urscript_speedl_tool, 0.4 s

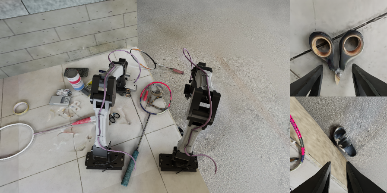R 278 872 510, 0 100 -1, 96 0 -26, 23. L -132 952 607, 0 100 0, -6 0 -100, 45. Camera 970, 1 86 51, 100 -2 0

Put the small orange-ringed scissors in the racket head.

speedl(in_tool([0.000, 0.000, 0.000, 0.00, 0.00, 0.00]), a=5) # right
rq_move(189) # right
speedl(in_tool([0.000, -0.001, -0.001, 0.00, 0.00, -0.01]), a=5) # left
rq_move(254) # left
